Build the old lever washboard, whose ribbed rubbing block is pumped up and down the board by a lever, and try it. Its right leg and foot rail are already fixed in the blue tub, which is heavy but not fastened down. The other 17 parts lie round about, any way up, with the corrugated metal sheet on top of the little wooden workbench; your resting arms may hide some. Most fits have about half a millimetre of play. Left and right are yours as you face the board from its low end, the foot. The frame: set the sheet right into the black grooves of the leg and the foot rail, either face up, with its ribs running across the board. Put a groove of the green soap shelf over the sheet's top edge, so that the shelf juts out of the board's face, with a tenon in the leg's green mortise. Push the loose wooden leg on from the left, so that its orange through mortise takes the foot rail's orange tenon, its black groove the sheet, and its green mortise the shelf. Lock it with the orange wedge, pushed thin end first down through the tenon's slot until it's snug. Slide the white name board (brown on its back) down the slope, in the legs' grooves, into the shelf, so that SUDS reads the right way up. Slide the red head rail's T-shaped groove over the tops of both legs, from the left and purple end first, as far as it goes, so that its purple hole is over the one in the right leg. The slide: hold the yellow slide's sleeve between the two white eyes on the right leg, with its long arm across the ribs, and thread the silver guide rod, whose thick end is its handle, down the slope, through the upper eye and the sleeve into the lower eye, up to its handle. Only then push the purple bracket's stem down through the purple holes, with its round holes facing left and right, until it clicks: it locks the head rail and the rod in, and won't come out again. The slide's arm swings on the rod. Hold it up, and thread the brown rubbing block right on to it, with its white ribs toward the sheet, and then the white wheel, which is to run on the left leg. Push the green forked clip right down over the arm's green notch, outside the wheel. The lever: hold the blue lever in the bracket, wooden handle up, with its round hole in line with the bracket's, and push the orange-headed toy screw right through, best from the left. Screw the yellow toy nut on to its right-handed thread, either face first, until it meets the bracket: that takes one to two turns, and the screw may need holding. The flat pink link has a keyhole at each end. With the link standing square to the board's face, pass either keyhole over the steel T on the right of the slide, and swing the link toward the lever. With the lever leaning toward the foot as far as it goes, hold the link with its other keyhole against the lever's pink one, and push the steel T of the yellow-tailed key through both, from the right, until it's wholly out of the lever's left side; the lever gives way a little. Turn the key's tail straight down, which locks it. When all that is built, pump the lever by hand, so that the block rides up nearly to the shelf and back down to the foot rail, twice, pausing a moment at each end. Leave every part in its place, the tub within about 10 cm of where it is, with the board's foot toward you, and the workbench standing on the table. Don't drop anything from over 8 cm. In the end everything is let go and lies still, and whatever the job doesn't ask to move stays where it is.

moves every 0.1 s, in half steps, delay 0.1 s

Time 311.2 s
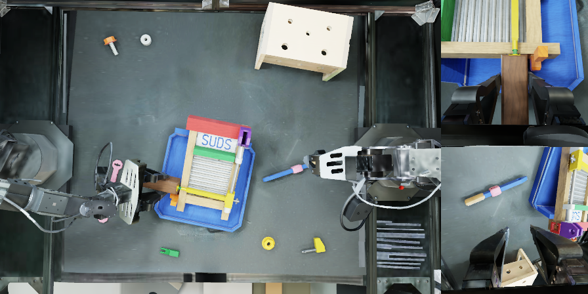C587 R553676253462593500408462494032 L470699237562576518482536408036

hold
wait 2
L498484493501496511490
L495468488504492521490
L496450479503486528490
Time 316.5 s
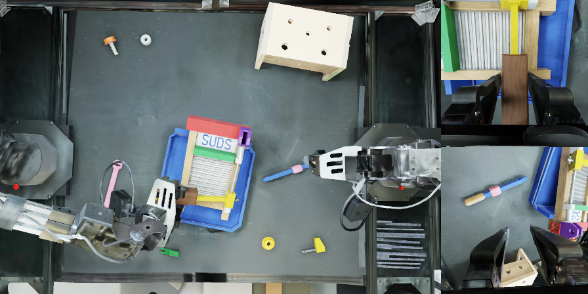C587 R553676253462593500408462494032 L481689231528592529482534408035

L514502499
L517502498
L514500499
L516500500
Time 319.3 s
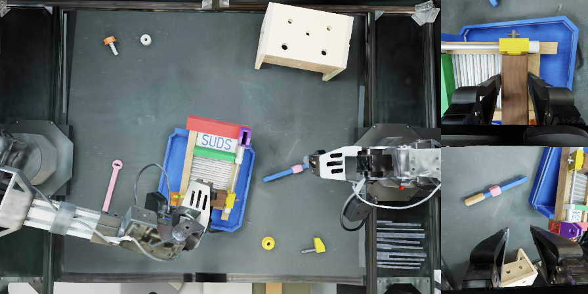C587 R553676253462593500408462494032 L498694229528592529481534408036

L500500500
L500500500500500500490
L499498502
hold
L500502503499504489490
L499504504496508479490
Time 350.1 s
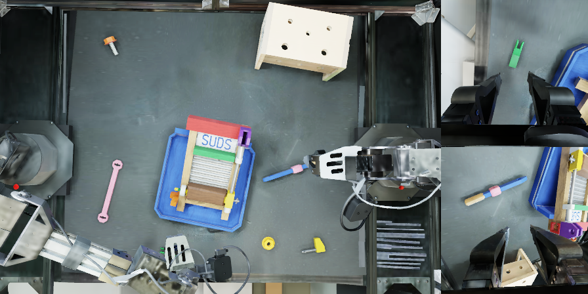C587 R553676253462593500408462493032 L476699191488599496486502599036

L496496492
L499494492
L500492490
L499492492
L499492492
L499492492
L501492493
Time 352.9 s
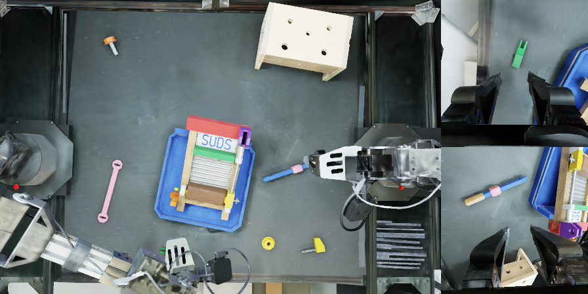C587 R553676253462593500408462493032 L476700189490599495486504599036

L483550505505500507500
L483546505505500507500
L483546505505500507500
L485546506505500507500
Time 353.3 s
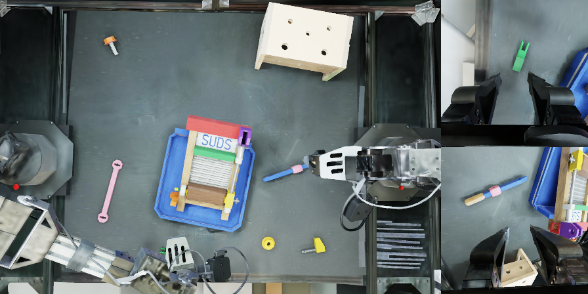C587 R553676253462593500408462493032 L476704188490599495486503599036

L484544507505500507500
L484544507505500507500
L485544506505500507500
L484542507505500507500
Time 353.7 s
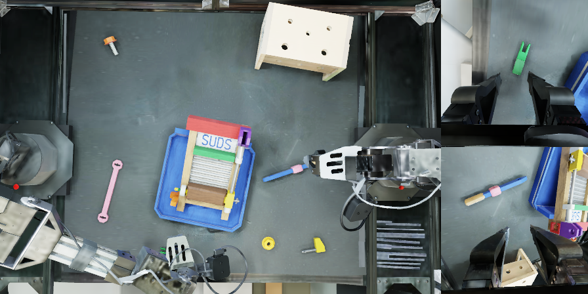C587 R553676253462593500408462493032 L476707188490599495486503599036

L484536507505500507500
L485530509505500507500
L486528507505500507500
L486528507505500507500
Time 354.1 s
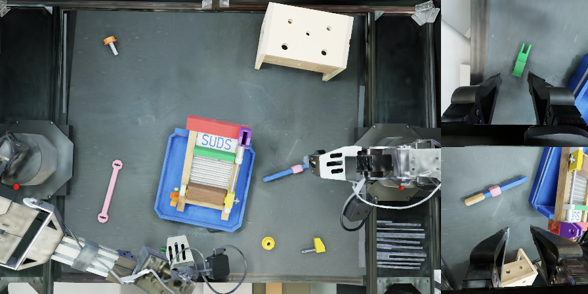C587 R553676253462593500408462493032 L475708188490599495486503599036

L484526507502500507500
L488518505
L493512502
L497506500
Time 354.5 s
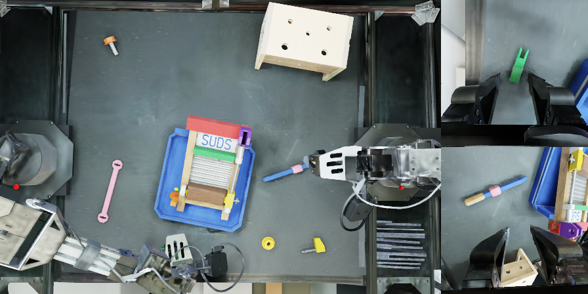C587 R553676253462593500408462493032 L474711189487599497486502599036

hold
hold
hold
L500500500500500500464
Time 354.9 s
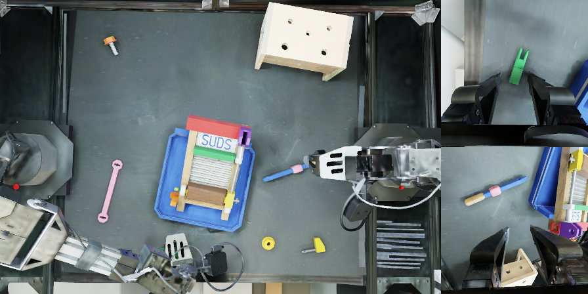C587 R553676253462593500408462493032 L474712189487599497486502599036

L500500500500500500464
L500500500500500500477
L500500500500500500488
L500500503500500500488
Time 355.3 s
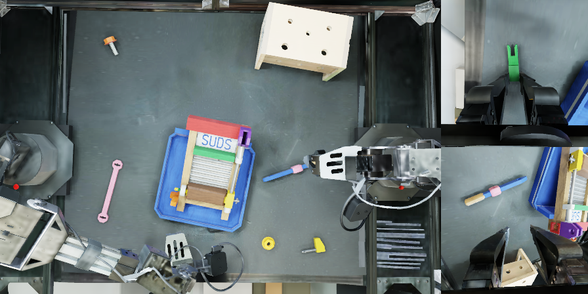C587 R553676253462593500408462493032 L474712189487599496486502599013

L500500503500500500488
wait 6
L505468497498502496490
L508438494497502495490
L520410485489506486490
L534396474480508474490
L545394467475510464490
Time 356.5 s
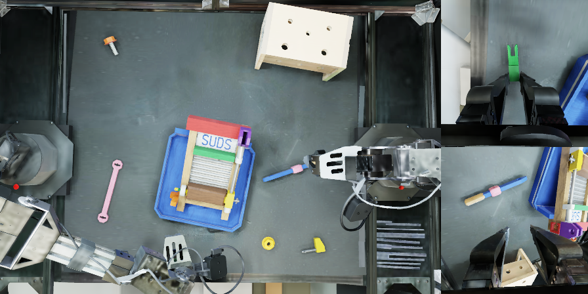C587 R553676253462593500408462493032 L475703188492599493490506599013

L548396467473512460490
L547398468473514460490
L542402470476512460490
L541402475476512460490
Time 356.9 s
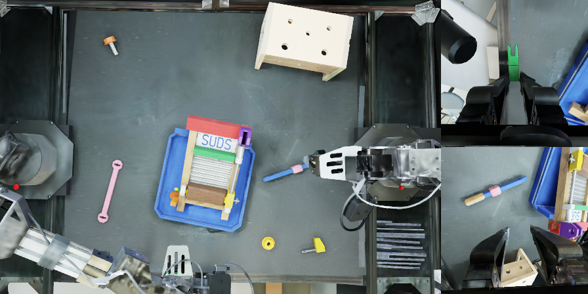C587 R553676253462593500408462493032 L483687182513597478501522597013

L540400476477512458490
L538396479479512457490
L538396482479510457490
L535392485480510455490
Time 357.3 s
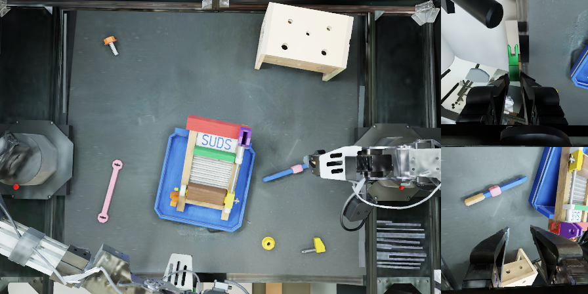C587 R553676253462593500408462493032 L489672177533588464516532593013

L534392489481510454490
L529392493483508455490
L528392497483506455490
L523392503485506455490
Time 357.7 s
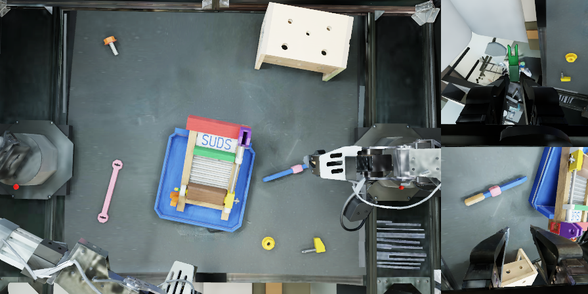C587 R553676253462593500408462493032 L494656175551572453531535588013

L521392506487504453490
L515396513488502451490
L512398517491502451490
L507404523492500452490
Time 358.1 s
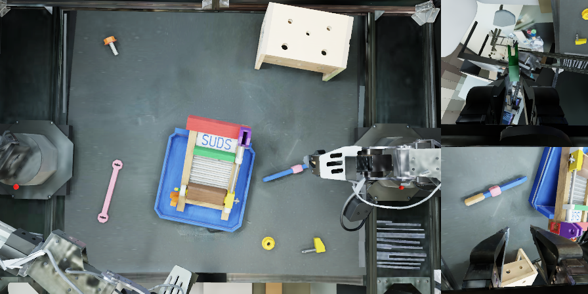C587 R553676253462593500408462493032 L497639176567553447543530585013

L503410531494496451490
L499418543492492452490
L494426552492488452490
L485448565491482457490
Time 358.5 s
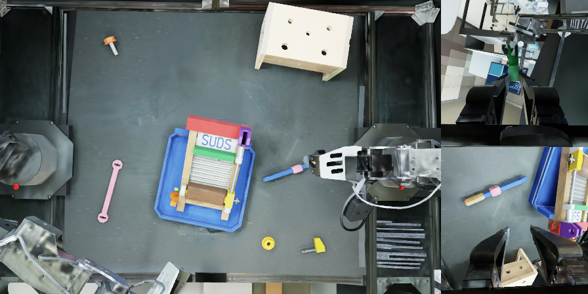C587 R553676253462593500408462493032 L496626182580530448548520585013

L478466578490478458490
L486482555493484474490
L484504557496480479490
L479526563500478482490
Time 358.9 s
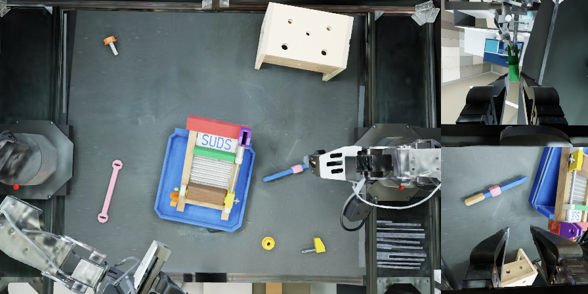C587 R553676253462593500408462493032 L493622192588513454544512589013

L479530560501480483490
L480540556508484484490
L480552553516484487490
L481560554520484488490
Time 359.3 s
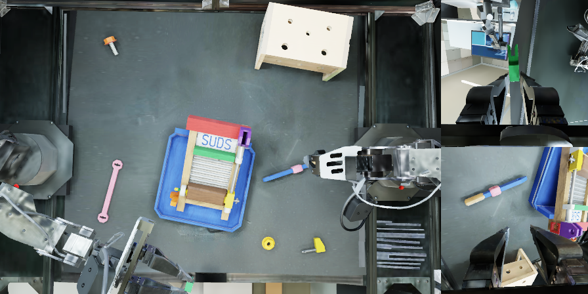C587 R553676253462593500408462493032 L488629202593505464536504593013

L490542538514488493490
L491548536514490496490
L490556541517488498490
L486570545521486499490
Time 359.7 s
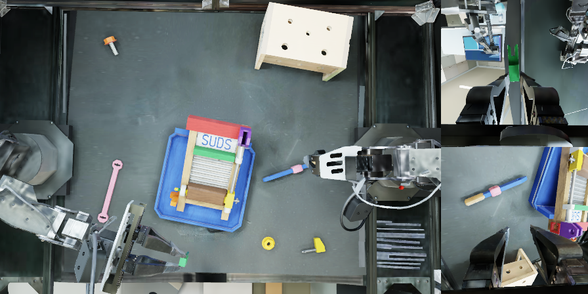C587 R553676253462593500408462493032 L485638209596505471529494595013

L492552535514490499490
L492558532514490501490
L493572533518490507490
L491586536521490509490
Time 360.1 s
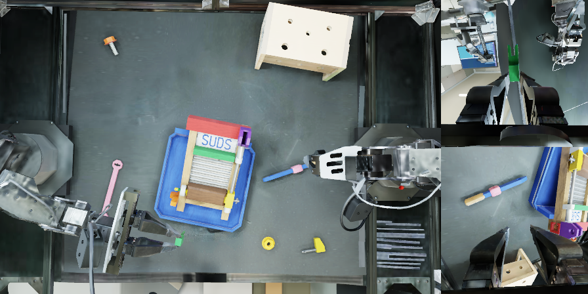C587 R553676253462593500408462493032 L483647215597507477524484596013

L493568528515492507490
L493568528516492508490
L491576526518492510490
L489588530521492512490
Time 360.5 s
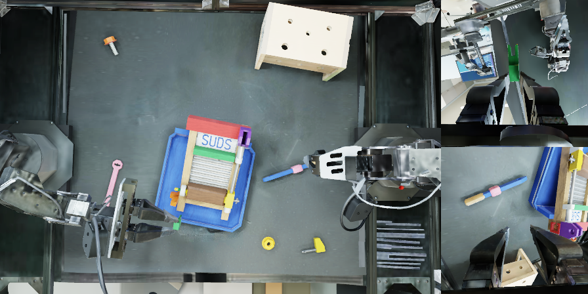C587 R553676253462593500408462493032 L480657220598513482521476595013

L493568525515494510490
L494566523514494511490
L495568522514496511490
L494568521514496511490
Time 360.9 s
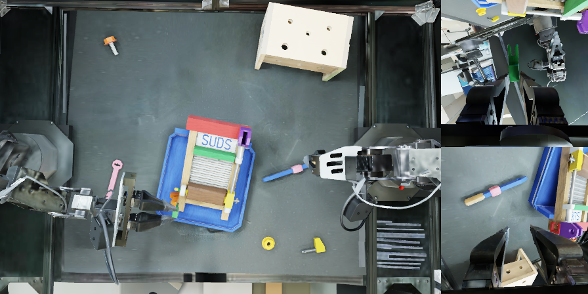C587 R553676253462593500408462493032 L479668224597519486520469593013

L493560518512496510490
L497544513509496508490
L500538513505498507490
L501536511503498505490
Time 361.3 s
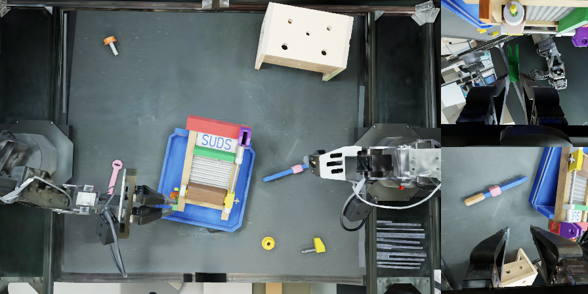C587 R553676253462593500408462493032 L478674226597523488520464591013

L501534511
L501532508
L501530508502498504490
L501530511
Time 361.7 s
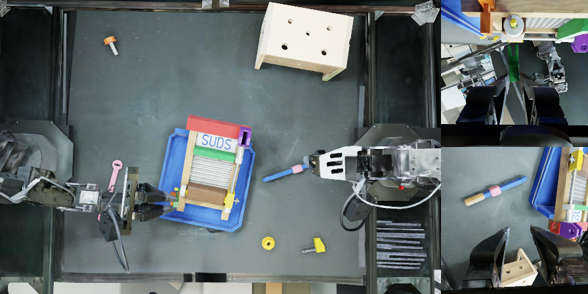C587 R553676253462593500408462493032 L478678227596524489519463591013

L501530511
L501524508
L499518504
L499514504
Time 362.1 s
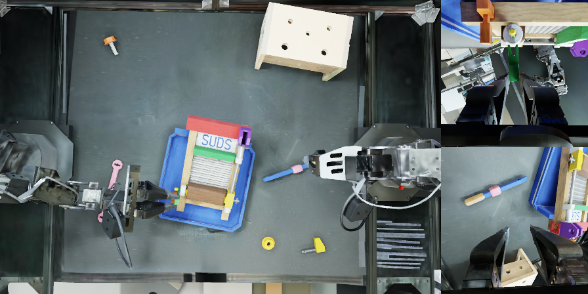C587 R553676253462593500408462493032 L478680228596524489519463591013

L499514504
L499514504
L499514504
L500510503
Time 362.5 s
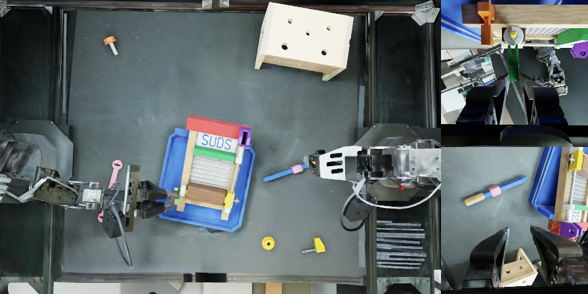C587 R553676253462593500408462493032 L478681228596525490519463591013

L499506502
hold
hold
hold
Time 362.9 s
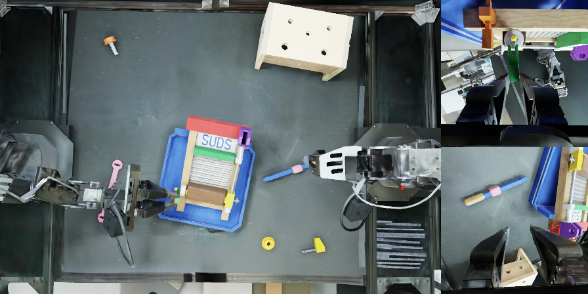C587 R553676253462593500408462493032 L478681228596526490519463591013

L498500499503510500490
L496500499503518500490
L496500502504524498490
L494496501504526498490
L496494499504518498490
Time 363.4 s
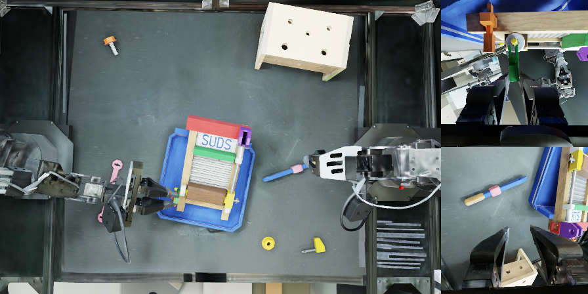C587 R553676253462593500408462493032 L477683228594526479530462588013

L497492497503508497490
L498492496
L498492496
L500492497
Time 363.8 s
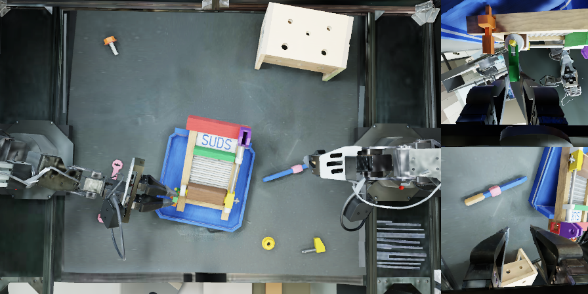C587 R553676253462593500408462493032 L477682229594526476533461586013

L500494497
L501494496
L500496497
L501496498
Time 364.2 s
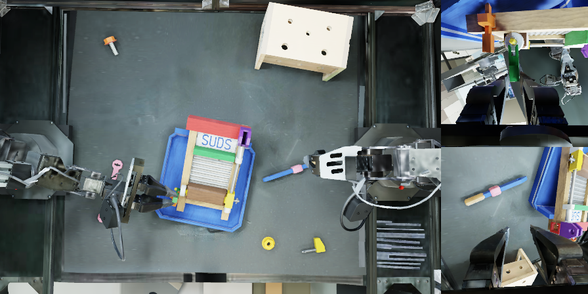C587 R553676253462593500408462493032 L477682228594526476533461586013

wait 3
L498502499
L498506499
L500506500
L499508502
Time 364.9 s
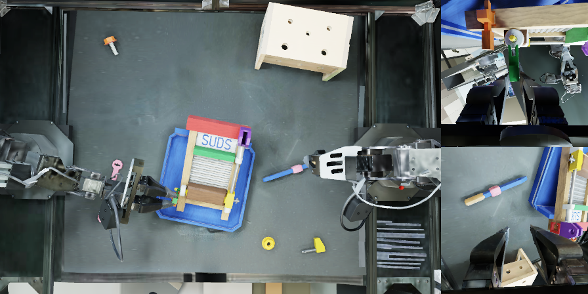C587 R553676253462593500408462493032 L477681228594524476532461586013

L499508502
L499508502
L499508502
L499508502
L497508500
L497506500
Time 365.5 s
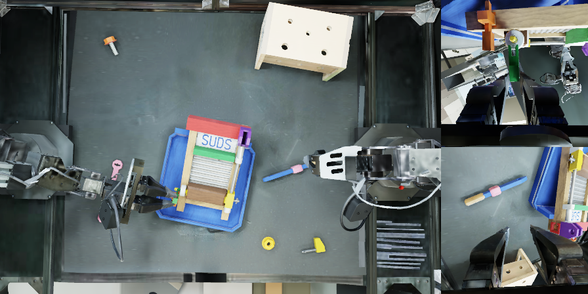C587 R553676253462593500408462493032 L477682228594525476533461586013

hold
hold
hold
L500504500
L502506501500500497490
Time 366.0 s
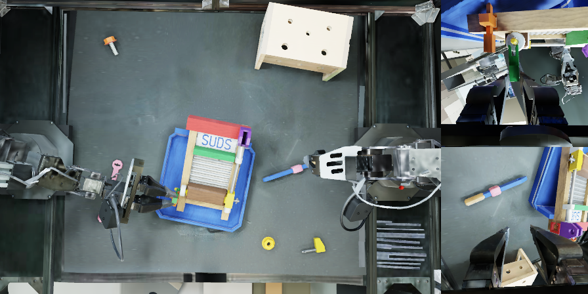C587 R553676253462593500408462493032 L477682228594525476533461586013

L502506501
L500506503
L500508503
L499512507
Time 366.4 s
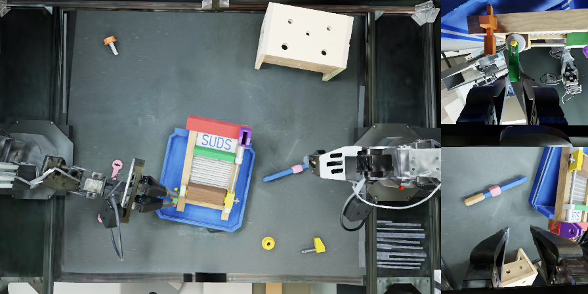C587 R553676253462593500408462493032 L477683228594523476532461586013

L499516507
L498520509
L499520507
L500500500500500500490
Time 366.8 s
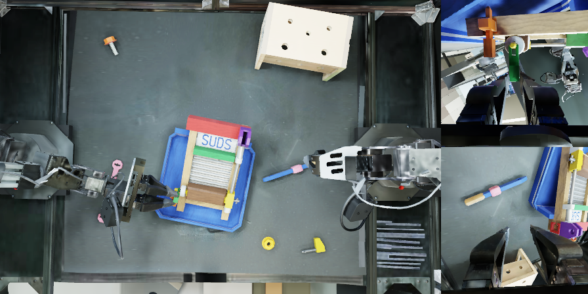C587 R553676253462593500408462493032 L477684228594521475532460586013

L500500500
hold
hold
L500504503
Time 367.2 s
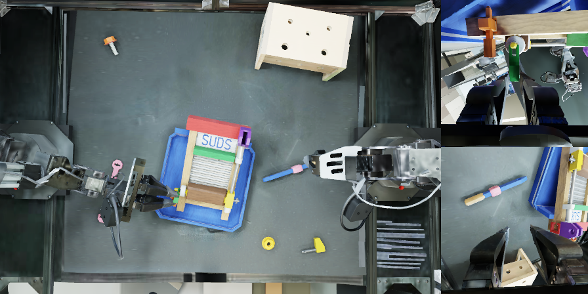C587 R553676253462593500408462493032 L477684228594521475532460586013

L500506503500498503490
L500506503499496504490
L499512504499496504490
L499518507
L499518507
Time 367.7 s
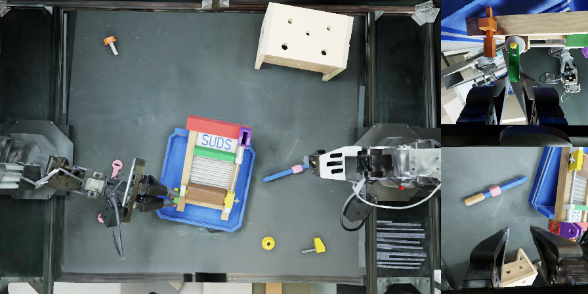C587 R553676253462593500408462493032 L477684228595521476531461587013

L500522510
L500500500500500500490
hold
hold
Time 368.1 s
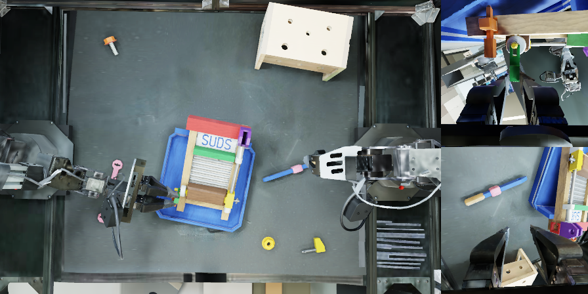C587 R553676253462593500408462493032 L478684228595520475531460586013

hold
hold
L497498500
L494494501500496503490
L494496501
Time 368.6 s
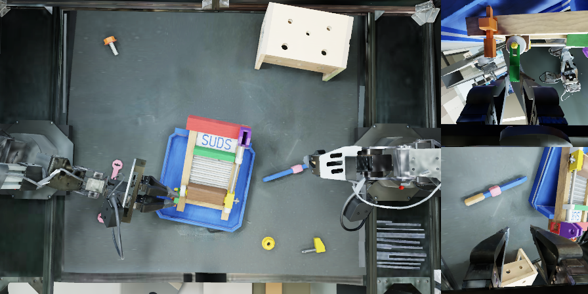C587 R553676253462593500408462493032 L477684228595521476530461587013

L496496499
L497496500
L497496500
L497496500
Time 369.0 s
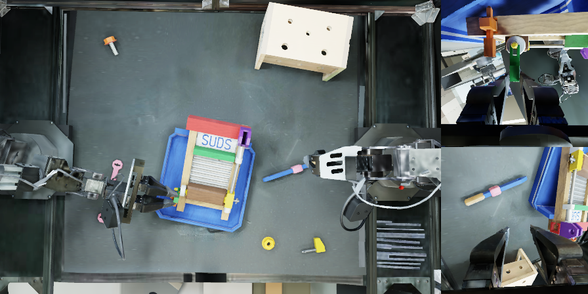C587 R553676253462593500408462493032 L477684228595522477530461587013

L497496500
L498496499
L498496499
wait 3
L502504501
L503508503500502497490
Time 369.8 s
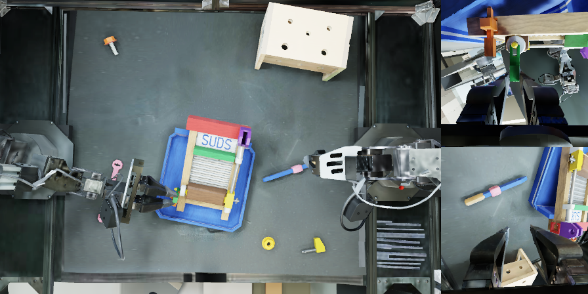C587 R553676253462593500408462493032 L477683228595522477530461587013

L503510503
L502516507
L501520508
L502520510
